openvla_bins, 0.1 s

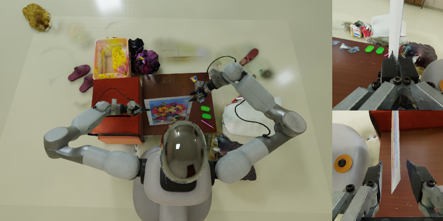R 144 -73 1076, -67 41 62, -10 -87 48, 30. L -104 -7 1161, 98 2 21, 9 88 -47, 2. Camera 1401, 0 -31 -95

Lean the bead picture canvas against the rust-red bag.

129 127 127 128 128 129 89 128 128 128 128 128 128 0
